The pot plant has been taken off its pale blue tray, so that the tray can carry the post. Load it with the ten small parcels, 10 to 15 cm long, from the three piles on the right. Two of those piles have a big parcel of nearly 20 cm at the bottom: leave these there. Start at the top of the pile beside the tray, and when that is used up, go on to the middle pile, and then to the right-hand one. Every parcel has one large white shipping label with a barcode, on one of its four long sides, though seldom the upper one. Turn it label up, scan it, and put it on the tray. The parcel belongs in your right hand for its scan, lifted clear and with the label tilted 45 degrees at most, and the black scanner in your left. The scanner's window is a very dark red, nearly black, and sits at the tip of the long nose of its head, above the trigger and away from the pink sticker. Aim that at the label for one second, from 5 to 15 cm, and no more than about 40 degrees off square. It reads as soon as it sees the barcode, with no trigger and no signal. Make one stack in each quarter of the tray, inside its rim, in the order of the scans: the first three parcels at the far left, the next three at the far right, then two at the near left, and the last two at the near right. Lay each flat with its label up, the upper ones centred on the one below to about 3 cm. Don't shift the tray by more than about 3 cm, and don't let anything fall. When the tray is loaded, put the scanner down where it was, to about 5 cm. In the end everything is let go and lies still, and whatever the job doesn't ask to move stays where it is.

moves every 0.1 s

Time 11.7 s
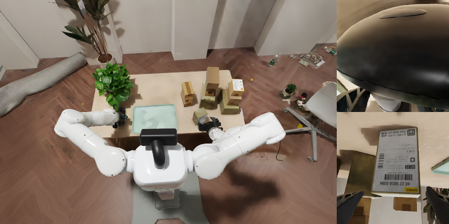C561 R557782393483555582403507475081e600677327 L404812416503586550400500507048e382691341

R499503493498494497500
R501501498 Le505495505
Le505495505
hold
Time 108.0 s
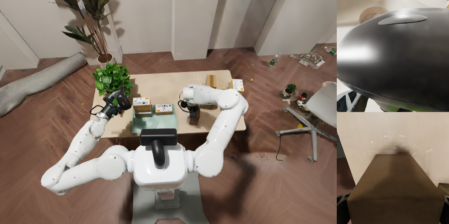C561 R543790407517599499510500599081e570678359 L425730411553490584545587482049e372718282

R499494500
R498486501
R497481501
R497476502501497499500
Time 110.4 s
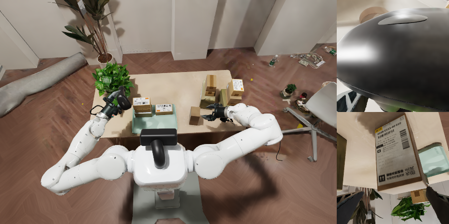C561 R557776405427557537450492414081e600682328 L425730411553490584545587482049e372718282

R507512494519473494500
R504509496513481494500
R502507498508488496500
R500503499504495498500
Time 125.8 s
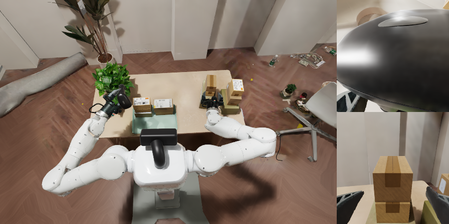C561 R570760432510518598599500489081e605703322 L427726411554492584540590483049e373720280

R501501510
R501503519501500500500
R501504526
R501505529
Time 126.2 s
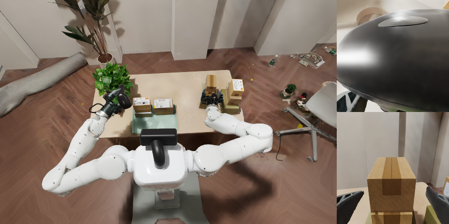C561 R571762439511517598599500489081e604703326 L427726411554492584540590483049e373720280

R501505529
R501505527
R501504525
R501503518
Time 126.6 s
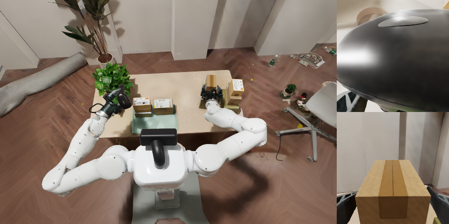C561 R572763450511517598599500489081e600704334 L427726411554492584540590483049e373720280

R500502512
R500502506500501500460
R499501502501500500460
R499501500500500500460
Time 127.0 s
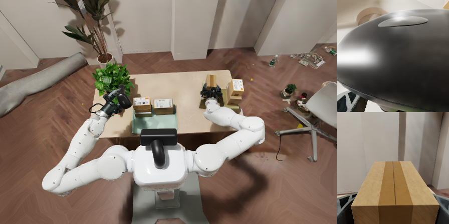C561 R572763453512516598599500488066e598705337 L427726411554492584540590483049e373720280

R500501500500500500460
R500501500500500500460
R500501500500500500460
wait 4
R499497500
R499494500
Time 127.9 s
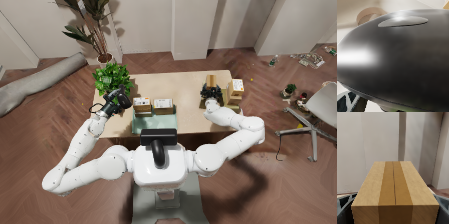C561 R572763453511517598599500488066e598705336 L427726411554492584540590483049e373720280

R491488497498497497490
R485483496497494494490
R472482492495489491490
R463485488492485488490
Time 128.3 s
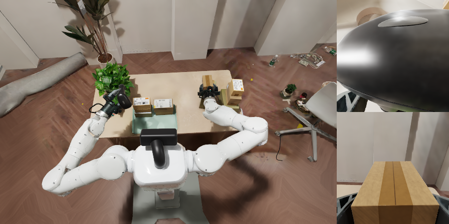C561 R563761449502525597599488501066e600701334 L427726411554492584540590483049e373720280

R460494483489480485490
R461500480487478484490
R470510477483478483490
R473513477482478483490
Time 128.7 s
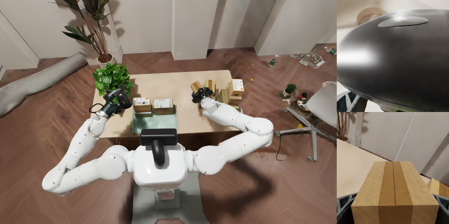C561 R549765441482546587590471533066e602697330 L427726411554492584540590483049e373720280

R482517477482480482490
R484521476481480481490e496492508
R488523476481482481490e492491514
R491523477481483481490
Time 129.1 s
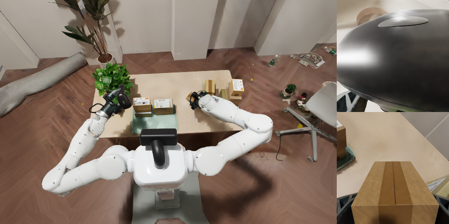C561 R543775429477574563566464566066e600693333 L427726411554492584540590483049e373720280

R494524475480483479490
R496522475481484478490
R498520473480484479490
R499518470479483479490
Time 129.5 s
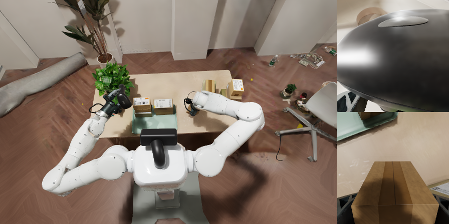C561 R542788414494596528534476591066e589685346 L427726411554492584540590483049e373720280

R502513471480484480490
R502511471480486482490
R502512477484489486490
R501513484488492490490
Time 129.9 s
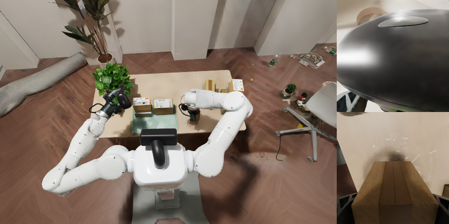C561 R543794402514599502514496599066e575680357 L427726411554492584540590483049e373720280

R501515490493496495490e476498514
R501515496497498498490e484501509
R502510500
R500506501
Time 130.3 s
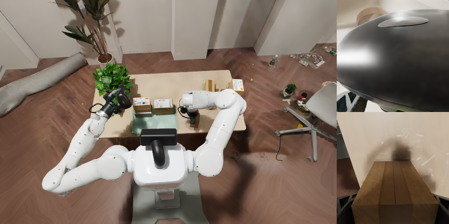C561 R543799400517599498511500599066e569680360 L427726411554492584540590483049e373720280

R500502501
hold
hold
hold
R500499501501500500516
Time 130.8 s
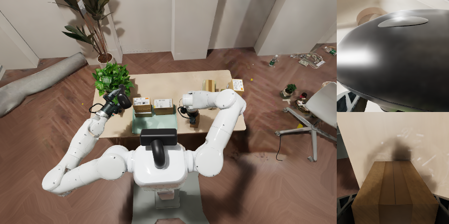C561 R543799400517599498511500599067e569681360 L427726411554492584540590483049e373720280

R500499501501500500516
R500499500500500500514
hold
hold
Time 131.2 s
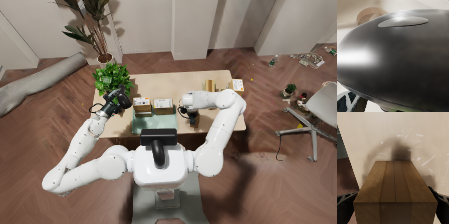C561 R543799400517599498511500599081e569681360 L427726411554492584540590483049e373720280

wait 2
R499496500
R499492500
R497484500
R496477500500499500500
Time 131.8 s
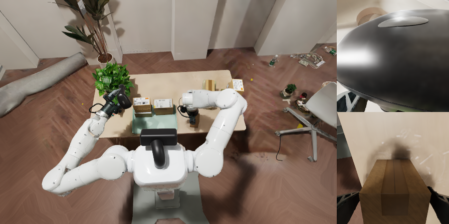C561 R542795400517598498511500599081e569677359 L427726411554492584540590483049e373720280

R497473500501491501500
R500474500503483502500e501472487
R504480499504473503500e507472482
R508484499506466503500
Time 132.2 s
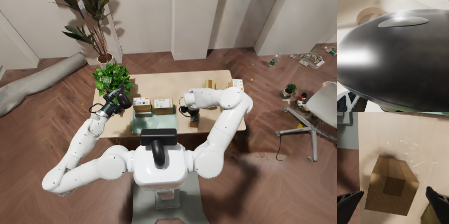C561 R542786401512599508479495598081e571668353 L427726411554492584540590483049e373720280

R509490496507463505500
R509493497508462507500
R510496497508463507500
R510498498509464507500
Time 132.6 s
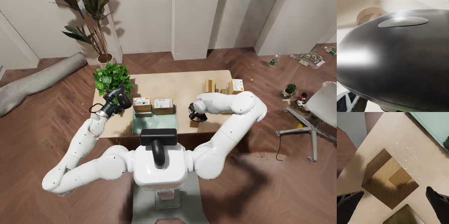C561 R545784401497598521435482574081e579663344 L427726411554492584540590483049e373720280

R509500498510464508500
R509502499511465508500
R510503500513467508500
R511504500514467507500
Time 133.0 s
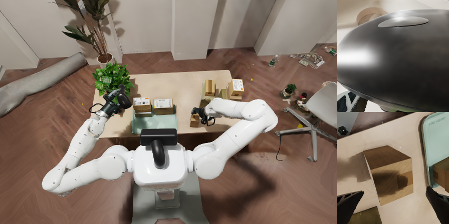C561 R547784401472591529410465524081e589666335 L427726411554492584540590483049e373720280

R511505500515468507500
R511506500516468507500e519525490
R512509498517468507500e516528495
R512509499519468507500
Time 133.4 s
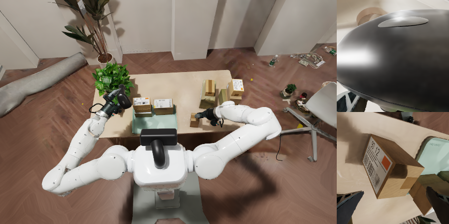C561 R550785402444577530419457460081e597676332 L427726411554492584540590483049e373720280

R512510498520468506500
R513510497521468505500
R514510495522467504500
R514510493523467503500
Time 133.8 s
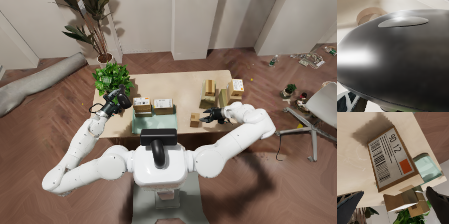C561 R554785401425562522454474415081e597687337 L427726411554492584540590483049e373720280

R513510493522470501500
R512509493520473500500
R508507495514481499500
R505506496508488499500
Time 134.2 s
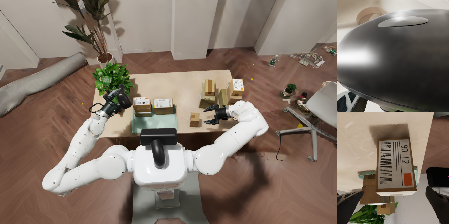C561 R558787400419557511486498401081e595695342 L427726411554492584540590483049e373720280

R501503497503494499500
R500503498
hold
hold
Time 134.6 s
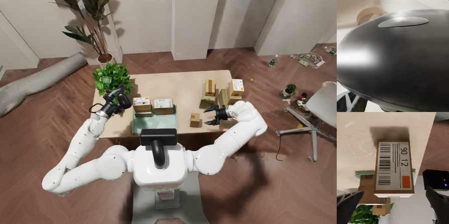C561 R558787399419557509489500401081e594695343 L427726411554492584540590483049e373720280

hold
R496503500
R492505501
R485510500
R480515500499499500500
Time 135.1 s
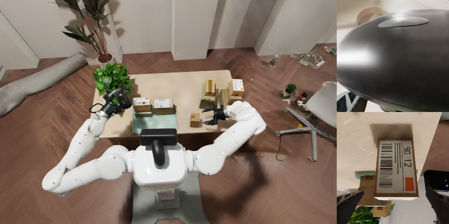C561 R554790400419558510489501401081e593696344 L427726411554492584540590483049e373720280

R477517499
R477517500e495512506
R478516499e496512505
R479515500
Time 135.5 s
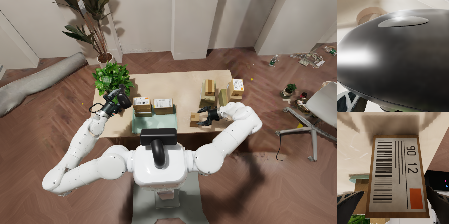C561 R546796401419558509489500401081e591699347 L427726411554492584540590483049e373720280

R485512498
R489508498
R495504499500499500460
R498502499500499501460
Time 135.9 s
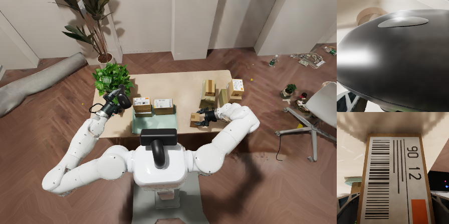C561 R542798401419557508490500401067e589700349 L427726411554492584540590483049e373720280

R499501499500500501460
R500502499499500500460
R500501499499500500460
R500501499500500500460
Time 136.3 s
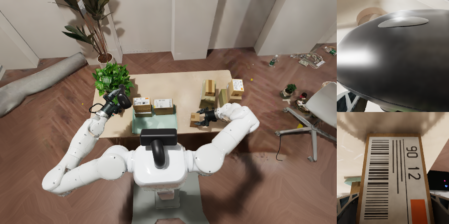C561 R542798401418557508490500400066e589701348 L427726411554492584540590483049e373720280

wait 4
R500498499
R499494499499501500490
R496487500494505501490
R493480503490510502490
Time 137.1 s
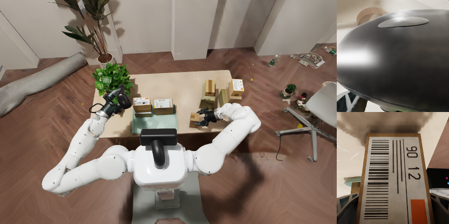C561 R541796400419558509484493401066e590698347 L427726411554492584540590483049e373720280

R487476503484517504490
R482475502478522505490
R480476502475525504490
R479477503474526504490
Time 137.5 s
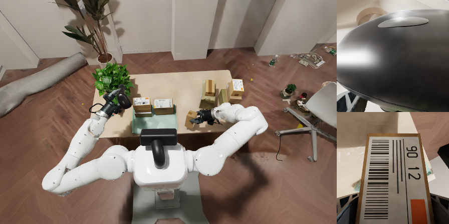C561 R534789400421559516454460421066e594691342 L427726411554492584540590483049e373720280

R478478502474526503490
R478481502473526502490
R478481501473526503490e508489485
R479482501473526503490e507492487
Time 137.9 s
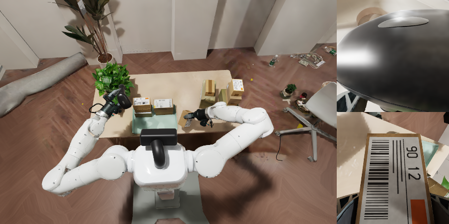C561 R527784400427566521432434468066e596685337 L427726411554492584540590483049e373720280

R479483501474527504490
R478484501475527503490
R478485500475527503490 L504501501
R478485500475527504490 L508501502500500499490
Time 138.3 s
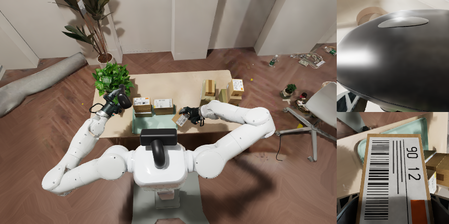C561 R519780400434572523434430527066e596682336 L427726411553492584540590483049e373719282

R479486500476528504490 L518502504
R480487500477529503490 L526503506500500498490
R479487499478529502490 L538505507499501497490
R479487499479529501490 L545506508499501497490
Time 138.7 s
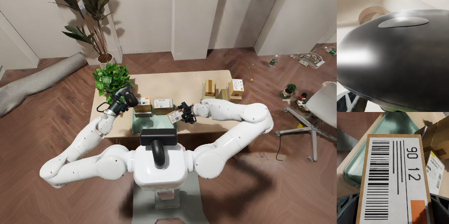C561 R513777399441577524456444570066e593678338 L436727414552490585544588483049e370715289

R479487498479529501490 L551508509499502498490
R479486498479530500490e490497511 L553512511498501498490e519564520
R479486498479530499490e489499513 L559509511498501496490e530580519
R477487497478529500490 L557503510499502494490
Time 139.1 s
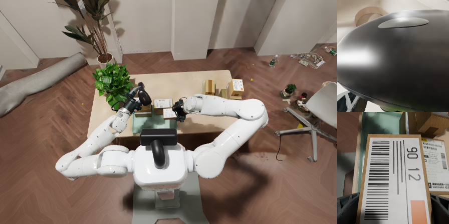C561 R505772397454586521502477597066e588676343 L458731420552491585546587481049e376732301

R480488498481525499490 L541501509500501496490
R484488500484522499490 L533503507499501497490
R489491501489515499490 L521502505
R493494503493509500490 L515501503
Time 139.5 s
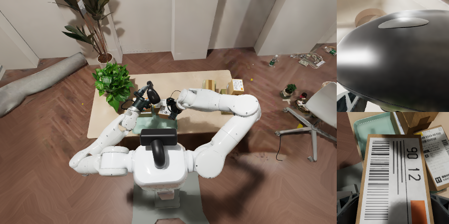C561 R499768396460591513529499596066e583675348 L469732422553489584549585480049e384744307

R496497503497504500490 L507501502
R499498503 L503500500
R500498502
R500498502
R500498502
R500498502
R500498502
R500498502
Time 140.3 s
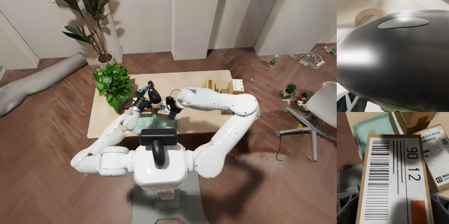C561 R499768396460591512531501595066e582675349 L470732423553489584549585480049e385744308

hold
hold
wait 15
R498501505500498501490 L492500498
R497502511500497502490 L483499497
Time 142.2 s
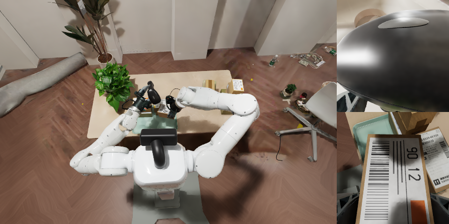C561 R498767398459590512529500596066e581675350 L469732422553490584549585480049e383742306

R495506523500493503490 L462498493
R494508533500489505490 L447496489
R493510544501486506490 L435497487
R492512549501485507490 L430496485
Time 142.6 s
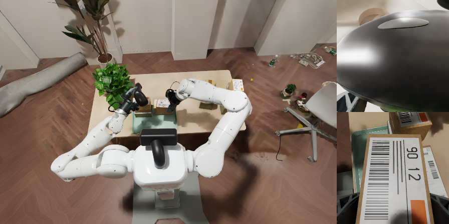C561 R495768410451587506514501599066e575677355 L451730418553488584550584480049e373726298

R493515546501486506490 L433498487e486449469
R494517541501487505490 L441498488e506506453
R495520528500491503490 L445496491e511522454
R496523517500495502490 L454495496501496500490
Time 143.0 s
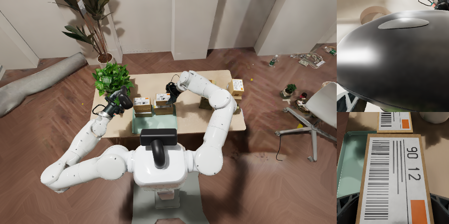C561 R492774428443582498495499600066e562688365 L427730412554490584549585479050e372717284

R498522506 L482496498
R500519501 L493499500
R500513498
R501509498
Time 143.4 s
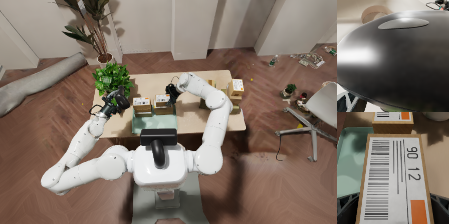C561 R491779429442582497494500600066e559692366 L424729412553489584549585480050e372718282

R501505499
R501504499
R501503499
R501503499
R501503499
R501503499
R501502499
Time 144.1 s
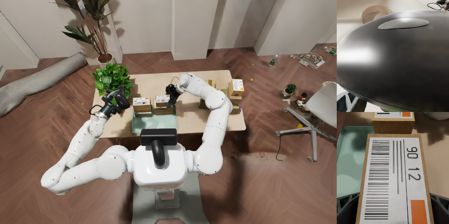C561 R491780429443582497494500600066e559693367 L424729412553489584549584480050e372718282

hold
hold
hold
R500500500500500500517
R500500500500500500517
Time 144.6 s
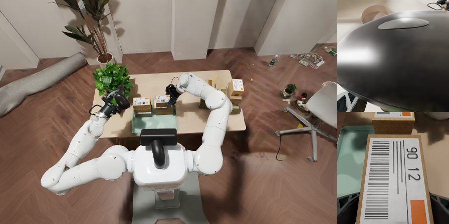C561 R491780429443582497494500600073e559693367 L424729412553489584550584480050e372718282

R500500500500500500514
hold
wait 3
R502497500
R504494500
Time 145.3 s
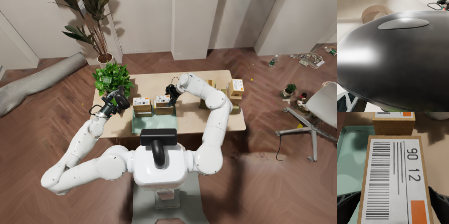C561 R491780428443582496494500600081e559693367 L424729412553489584550584480050e372718282

R511486501
R516480501
R525478501502505503500
R532480500503508507500
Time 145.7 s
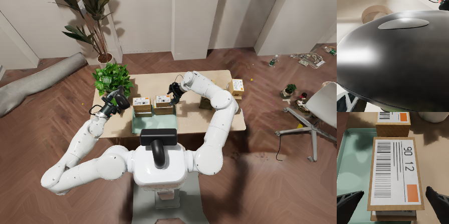C561 R498773428440580500497498600081e567689362 L424729412553489584550584480050e372718282

R544486499505514513500
R549491499507519517500
R554498498509524518500
R553501499511527519500
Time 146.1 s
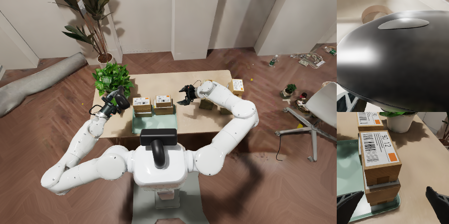C561 R517770430427562529526487596081e589691347 L424729412553489584550584480050e372718282

R551505498511529518500
R550509498510531516500e535526449
R547509499510533514500e526524455
R546510499509534513500
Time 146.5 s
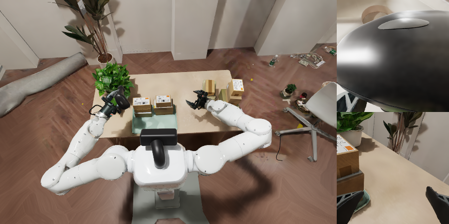C561 R537771432439538570569482570081e602700330 L424729412553489584550584480050e372718282

R544510497508534512500
R544510497507535511500
R543510494504534510500
R543509493503533510500
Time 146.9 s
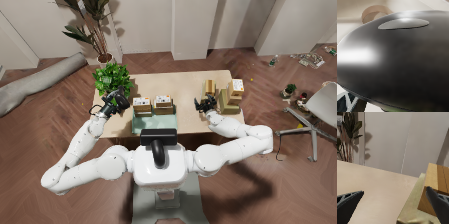C561 R557773433479521595597490524081e604705325 L424729412553489584550584480050e372718282

R539505494503529508500
R532504494502525507500
R521501496502517506500
R511501497501509504500
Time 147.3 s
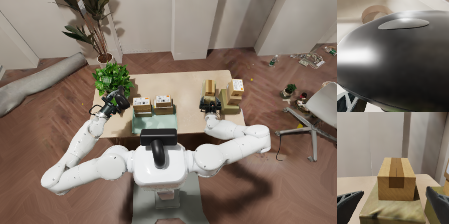C561 R570774431508517598600499492081e603707327 L424729412553489584550584480050e372718282

R505501499500504502500
hold
hold
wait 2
R500501505
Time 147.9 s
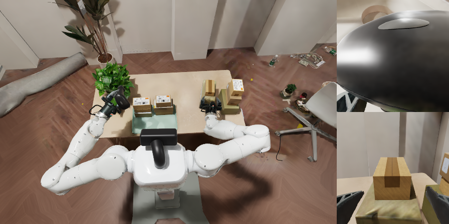C561 R570774431511518598599500489081e602708328 L424729412553489584550584480050e372718282

R500502510
R501503520501500499500
R501504526
R501505529
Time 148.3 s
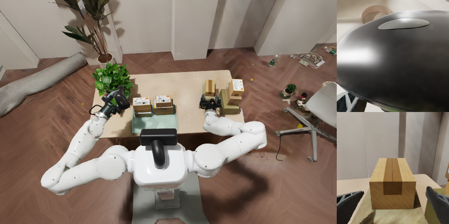C561 R571776439511517598599500489081e600709333 L424729412553489584550584480050e372718282

R502505529
R502504527
R502503525
R501503518
